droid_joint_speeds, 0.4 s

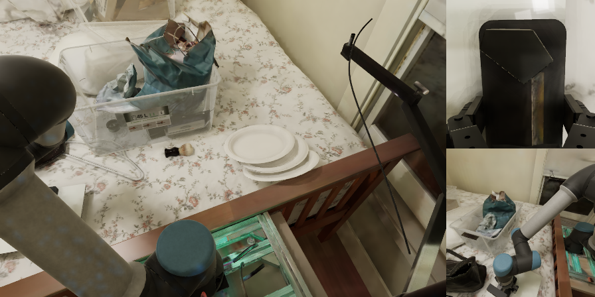R joints -149 -58 109 -139 -88 -47, 417 409 56, -4 1 -100, 98 -21 -4, 57. Camera -200 -1 881, 55 -22 -80, -37 -93 0

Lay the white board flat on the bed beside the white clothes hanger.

[0.00, 0.00, 0.00, 0.00, 0.00, 0.00, 0.79]
